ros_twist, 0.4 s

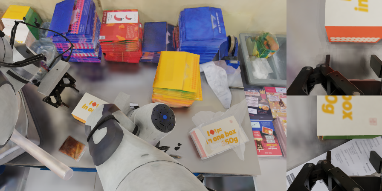R 340 81 29, 17 37 -91, 91 -41 0, 71. L 451 313 24, -15 -44 -89, -92 39 -4, 72. Camera 152 3 753, 41 1 -91, 4 -100 1

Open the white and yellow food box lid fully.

right_twist: {linear: {x: 0.000, y: 0.000, z: -0.006}, angular: {x: 0.00, y: 0.00, z: 0.00}}
right_gripper: {position: 0.071}
left_twist: {linear: {x: 0.001, y: -0.002, z: -0.006}, angular: {x: 0.02, y: 0.00, z: -0.01}}
left_gripper: {position: 0.072}
